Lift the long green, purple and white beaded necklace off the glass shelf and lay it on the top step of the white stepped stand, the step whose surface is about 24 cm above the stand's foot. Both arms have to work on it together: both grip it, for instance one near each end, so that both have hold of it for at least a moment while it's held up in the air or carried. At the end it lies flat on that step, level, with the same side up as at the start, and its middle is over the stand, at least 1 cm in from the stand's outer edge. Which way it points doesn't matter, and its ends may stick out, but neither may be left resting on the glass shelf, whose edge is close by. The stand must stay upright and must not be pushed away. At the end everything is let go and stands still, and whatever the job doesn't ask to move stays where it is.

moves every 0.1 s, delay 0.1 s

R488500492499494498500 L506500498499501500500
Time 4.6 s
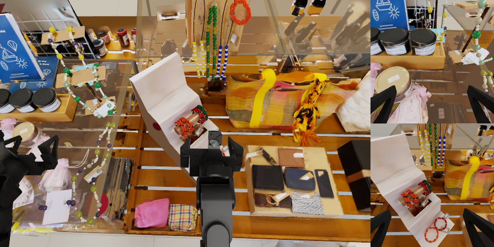C559 R512634318503537593600501496099e518644200 L398632322505536593600497496099e382645207

R479498485498489496500 L513500497497503500500
R462498472496480494500 L521499495496505501500
R454496465495474492500 L529496494496507502500
R451495463495472491491 L532494494496507501500
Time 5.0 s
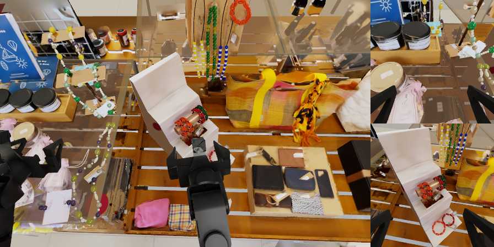C559 R499634311486542590598497517099e522643198 L402634320508543590600499492099e382645207

R450495464495471491491 L533494494496507501500
R450496464495469490483 L532495495495508501490
R453497466495469490488 L531496495495508500490
R457496471496470491481 L528496496496508500489
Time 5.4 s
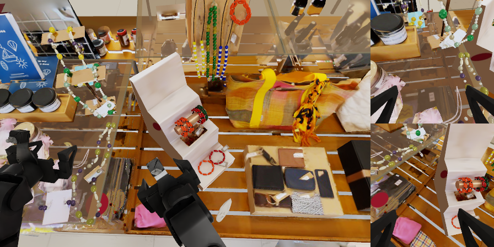C559 R477635295456555571581490558081e532640199 L413635317515552584598501482092e384645209

R459496475497470491488 L528498495495508501494
R462500475496469490482 L526499495494508501491
R465503477495469490488 L526498496495508500494
R469507481494470490481 L524500496495508500491
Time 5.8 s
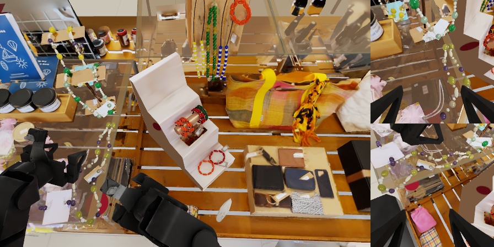C559 R458634283436566541545489589055e538637214 L421636314521561577596502472079e385645213

R472509482493470489488 L523503496494508500494
R476511485494471489486e505473567 L521505497494508501493
R476511487494470490492e501467570 L519507498494508501500e496498514
R487513492496476489500 L515508498494506500500e495498511
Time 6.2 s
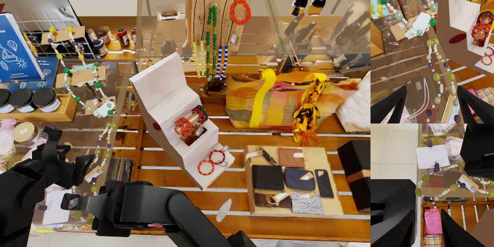C559 R445636273434575503500495600033e538631236 L428637312528567569592501462069e385645217

R492513498497485491500 L509507499496505502500
R494507498497492496500e499484524 L504505500498502501500
R495503500498497499500e501488515 L503503500
R502499505 L502502500
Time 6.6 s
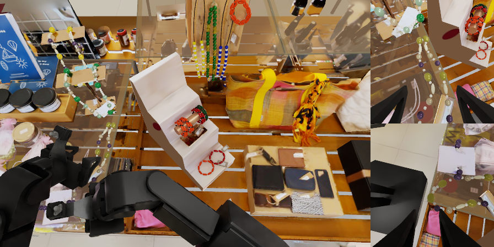C559 R440639270442580487478500598031e537623250 L431639312530570565590501457068e384644220

R504501504 L502502500
R504501504 L502502500
R504502504 L502502500
R504502503
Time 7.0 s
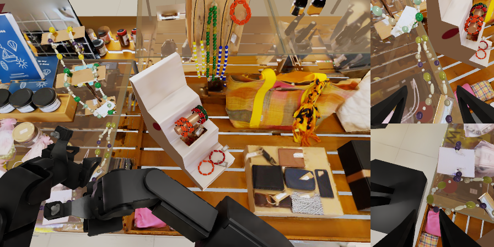C559 R440639271442581486478500597031e538622252 L432639311530570564590501457068e384644220

R502500502
hold
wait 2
R492506500 L506505508
R486511498501499499500 L511509514
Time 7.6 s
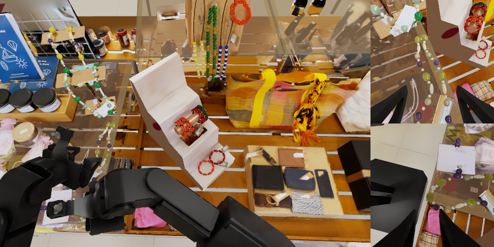C559 R441640271443581487478501598031e538622252 L432640312530570564590501457068e384644220

R486511497e493494512 L510509511
R485510494e495492513 L510510506
R494514498502498498500 L507512504
R496515499 L506512504
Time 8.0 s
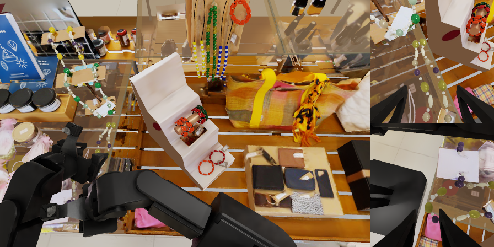C559 R437643271443581487478500598031e536620255 L435643316530570565590501457068e386644223

R495513497 L506510503
R494511495500498499500e497498505 L506508502
R494510493e497497505 L505506502
R497511495 L505506501e498499502
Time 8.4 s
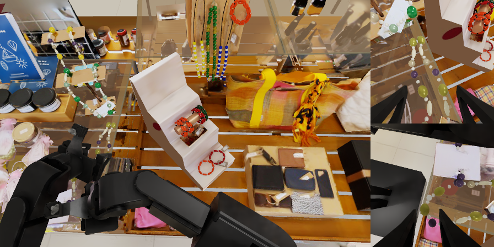C559 R436647271443581486478501598031e536620255 L436647317530571564590501457068e386644223

R497508500 L504506501e498499502
R497509499 L503507500
R497506497 L499505500
R498504496 L499503499
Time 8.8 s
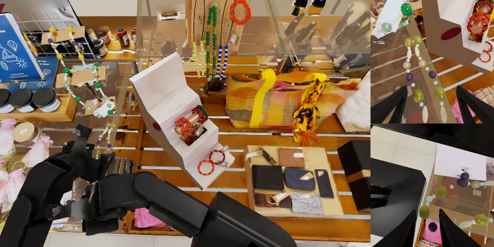C559 R436650272443581487478500598031e536620256 L437649318530570564590500457068e386644223

R497503496
R497503496
R497503496
R497503496
R497501497
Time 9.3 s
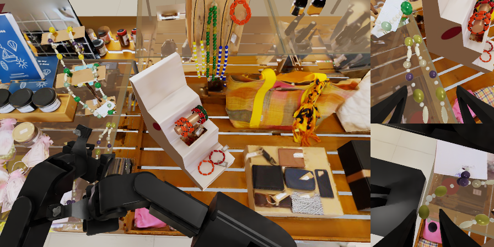C559 R436650272444582487478500598031e536620256 L437649318530570564590501457068e386644223

R497500498
R498500498
hold
hold
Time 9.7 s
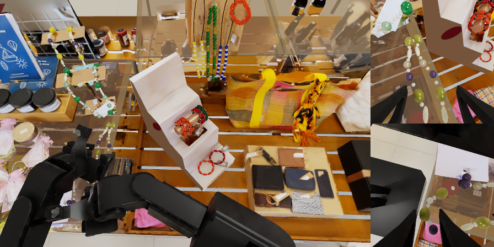C559 R435650271444582487478500597031e535620256 L437649318530570564590501457068e386644223

hold
R498501497
R497503494
R497502494500500500469
R499500496499500500469
R499500496499500500484
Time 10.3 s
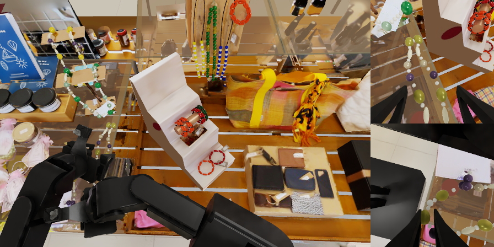C559 R434651271444582488478500598014e535621256 L437649318530570564590501457068e386644223

R500500498499500500489
R500500497499500500489
R500500498500500500489
R504493496
R507488494
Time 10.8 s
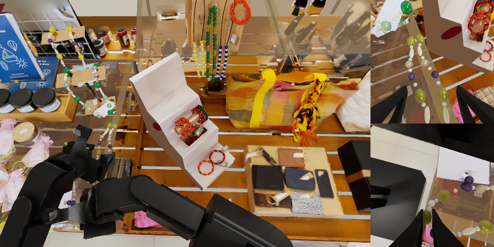C559 R434651270444582488478500598012e534621255 L437649318530571564590501457068e386644223

R506489496
R505494500
R505498503
R505498503
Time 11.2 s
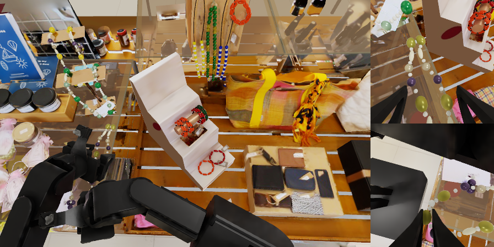C559 R434648268444582487477500597012e535621255 L437649318530571564590501457068e386644223

R505497503
R505498503
R503498503
R501498502
hold
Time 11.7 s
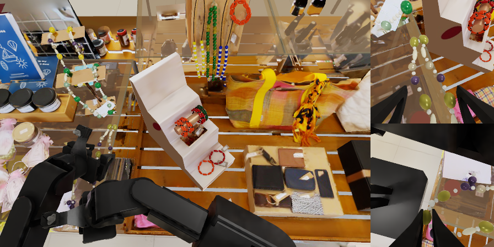C559 R435648268444582487477500597012e536621255 L437649318530571564590501457068e386644223

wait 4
L502501497500500500494
L503502494500501500494
L504502493500501500493
L504499495
L504498497500501500488
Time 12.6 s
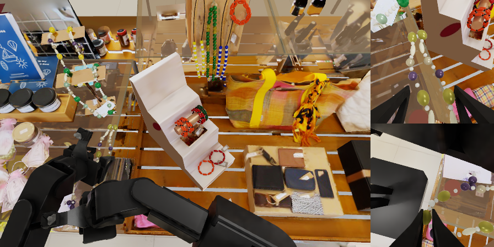C559 R435648268444582487477501597011e536621255 L437651316531571563590500457060e386644221

Re502496504 L503498498500501500488
Re502496504 L502498499501500500488
R502501502 L502498500501500500488
L502499499500500500488
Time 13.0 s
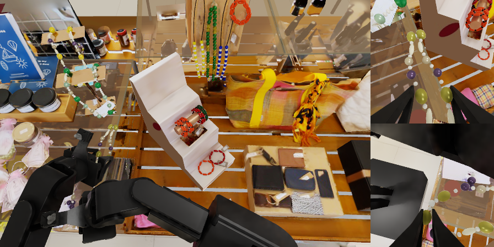C559 R435648268443581487478501597011e536620255 L438650316531571564590500456049e386644221

L502499499500500500494
L502499499500500500494
R506498499 L507497497500501500494
R510497496500502500490 L512495494500502501504
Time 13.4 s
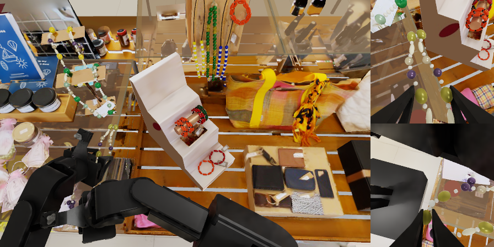C559 R435648268443581487477500597011e537620255 L438650315531571564590500456048e386644221

R515491496500504500490 L520490494500504500500
R516488496499505499490 L523486495500505500500
R518484506500507500490 L527482505501506500500
R518483514501507500490e520484503 L527480513502506500500e505495530
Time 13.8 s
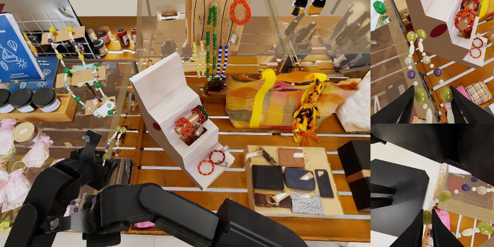C559 R440644265443582488481501598011e541618254 L445647313533572561588500452048e389644223

R515486515501506500490e518482506 L523483514501505499500e502494531
R514493515501504499490 L518490514500505500500
R511499512500503499490 L514497512499504501500
R511502512499503499490 L513499511
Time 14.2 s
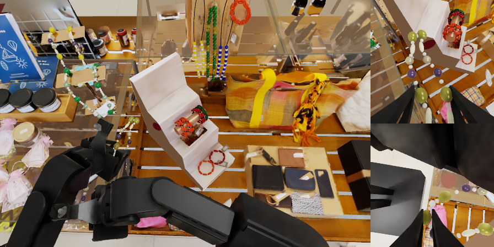C559 R445638270442581493487500599011e547613255 L454641316538570560584500446048e391643232

R510501512500503499490 L509498512500502500500
R508501511500503499490 L508497510e496494517
R508501510500503499490e507491503 L507497509e494494517
R506500509e506490504 L505497509501502502500
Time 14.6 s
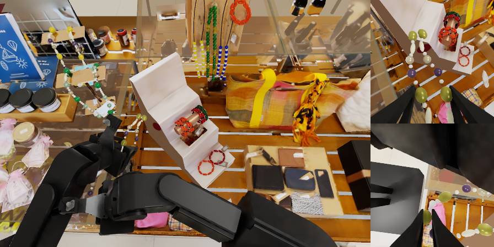C559 R448638272442581494490500599011e549611254 L458641319540571559583499445047e393642236

R506500509 L504498508
R506502508499503499490 L505501507500502501500
R506503507499503499490 L504502506
R505503505 L502501505e495496510
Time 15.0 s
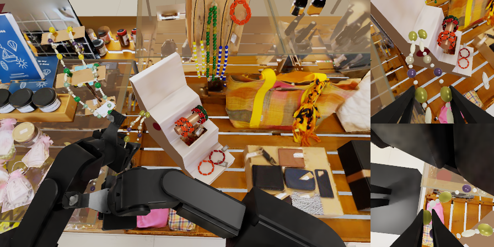C559 R449637274441581495491499600011e551609255 L460640321540570559582500443047e393640239

R504503504 L500500504e494496509
R502503504 L498500504
R502503503 L498500504
R502503503 L498500504
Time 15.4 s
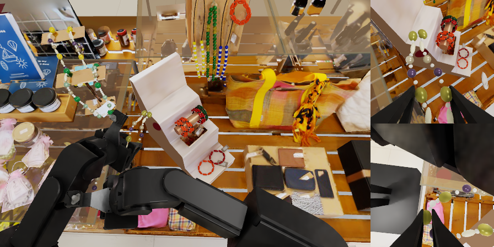C559 R450637275442581495492500600011e552609255 L461640321541570558582500443047e392640241

R501503503 L497499504
R501502502 L497499503
R501502502 L497499502
R501502501 L497499502
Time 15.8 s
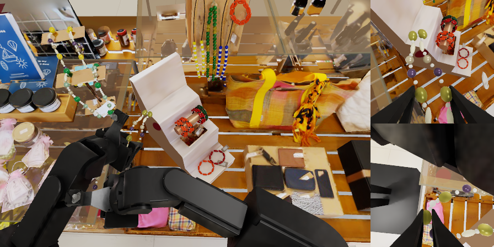C559 R450637275442581496492500600011e552609255 L461640321541570558582500442047e392639241

R501502501 L497499502
R501502501 L497499502500500500519
R501502501 L497499502500500500519
L498499502500499500512
R497498498 L502498501
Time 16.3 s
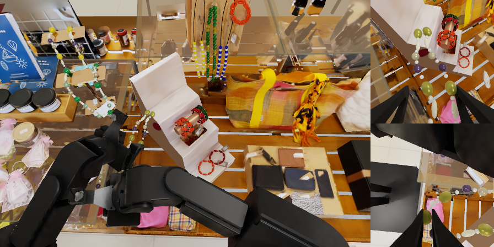C559 R451638276443582496493500600011e552608255 L460640321540571558581501442064e391639242

R497498497 L502498500
R497498497 L501498501
R497498498 L500489498
R498499498 L498479496
R499499499 L492468495
L486461495502500498500
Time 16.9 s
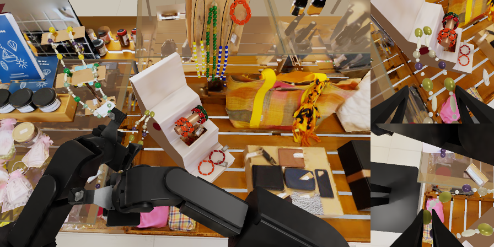C559 R451638276443582496493500600011e552608255 L459637320539573556582501442065e390639243

L488472498503500498500e486494509
R505499505500501500490 L478483498503499499500e474494504
R511499512500502500490 L467493494
R513501515 L467492493
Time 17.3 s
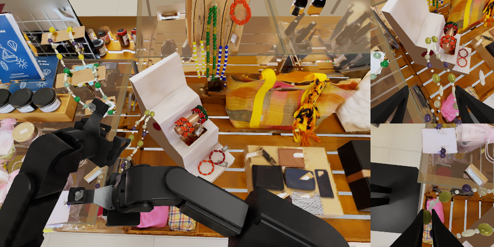C559 R451638276442581495493501600011e553608255 L452628319541571557582500442065e385637245

R523503524500505498490 L466494495
R528504530500506498490 L466499494
R533505533501506498490 L462503494e459491488
R533506533500506498490 L462504494e457488488
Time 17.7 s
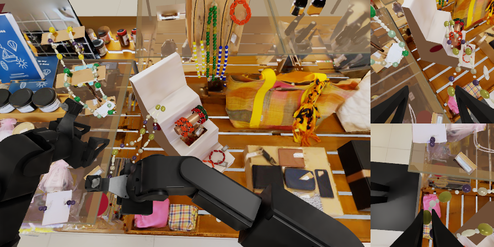C559 R458638283442582497496501600011e557605254 L440625318541571558582499442065e374635243

R532507532500506498490 L461504495
R531507533500506498490 L466505494
R532508534500506498490 L472505495
R531508535500506498490 L479504496e476490491
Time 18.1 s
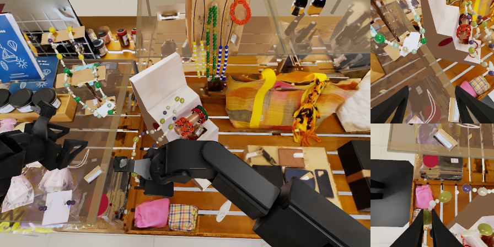C559 R469641292443582500501501600011e561600252 L426627318540571558582500442065e360631240

R532509535500506497490 L486502496e478489494
R529510536500506498490 L490503496
R528511538501507498490 L498502496
R528512538501507497490 L503501496
